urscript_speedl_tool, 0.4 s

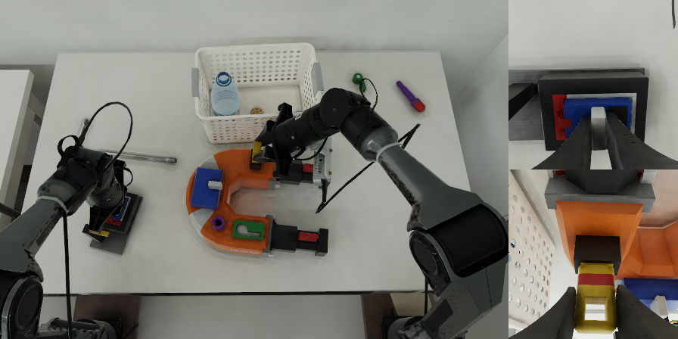R 19 718 342, -58 81 6, -9 0 -100, 27. L -281 804 254, -11 99 3, 24 0 97, 10. Camera 856, 1 92 39, 100 -1 0

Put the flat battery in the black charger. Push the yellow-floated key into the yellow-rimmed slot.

speedl(in_tool([0.000, 0.000, 0.000, 0.00, 0.00, 0.00]), a=5) # right
rq_move(218) # right
speedl(in_tool([0.000, 0.000, 0.000, 0.00, 0.00, 0.00]), a=5) # left
rq_move(255) # left
